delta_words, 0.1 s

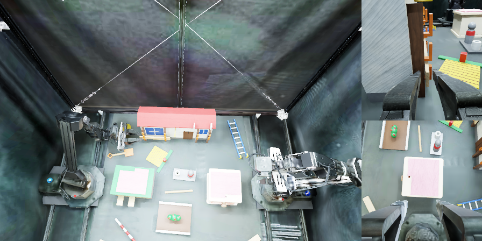R 308 896 205, -45 89 1, 1 -1 100, 37. L -189 1177 468, 100 0 -3, -3 1 -100, 16. Camera 1238, 2 90 43, 100 -2 0

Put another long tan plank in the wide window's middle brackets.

R right 0 tipaway 0 open 1 L left 17 up 1 near 1 tipaway 0 open 1
